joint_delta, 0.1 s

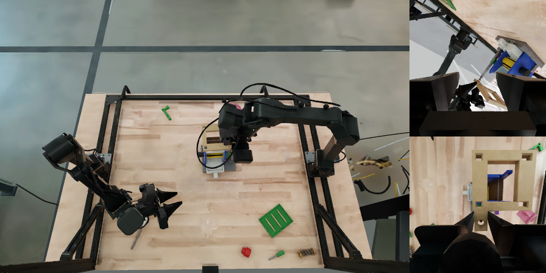R joints -8 101 96 -71 -4 -11, 44 -85 202, -2 25 -97, 100 6 0, 24. L joints -47 99 30 39 -65 -64, -136 122 120, 35 -92 -20, 71 40 -58, 51. Camera -302 28 1027, 42 -1 -91, 0 -100 1

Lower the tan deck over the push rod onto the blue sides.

R497497492508496499476 L500500500500500500501
